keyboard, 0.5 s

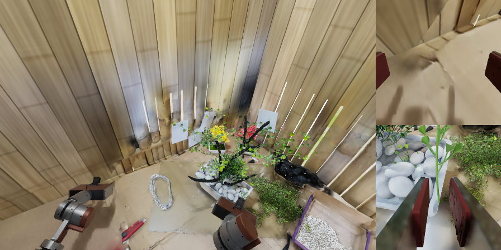R 224 757 361, 43 62 66, 84 0 -54, 16. L -423 817 489, -1 68 73, 100 0 1, 84. Base. Camera 930, 0 65 76, 100 0 0

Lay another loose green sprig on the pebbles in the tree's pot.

R> a1 f9 w12 l1 x16
